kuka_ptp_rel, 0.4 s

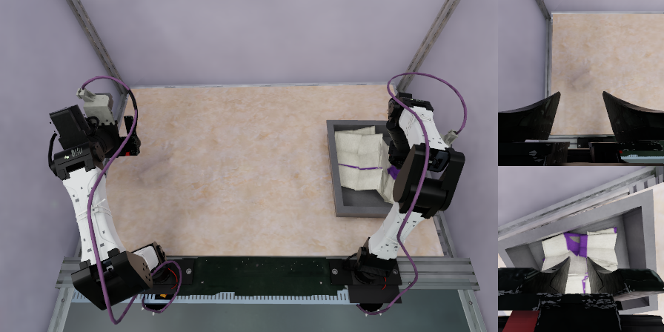R joints -13 106 85 -70 36 97, 321 -452 102, -15 -56 -82, -94 33 -5, 35. L joints 25 64 72 -47 20 14, 296 384 266, 80 0 -60, 1 -100 2, 89. Camera -173 7 947, 50 3 -87, 1 -100 -3

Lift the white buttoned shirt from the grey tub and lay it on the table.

R: PTP_REL {A1 0.01, A2 -0.04, A3 -0.03, A4 0.11, A5 -0.06, A6 -0.01}
R: GRIP(36.3)
